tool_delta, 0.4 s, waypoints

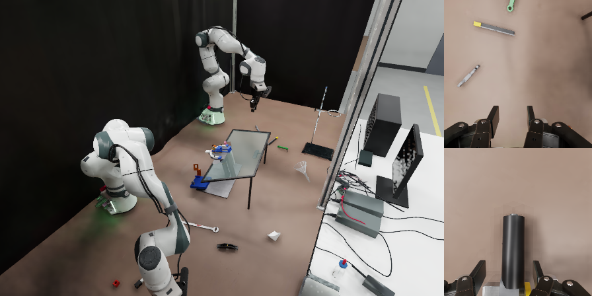R -206 1073 426, 3 100 2, 1 2 -100, 62. L 226 839 1594, -3 100 3, -45 1 -89, 39. Camera 1122, 0 60 80, 100 0 0

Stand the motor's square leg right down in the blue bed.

R501503514499501500501 L500500500500500500499
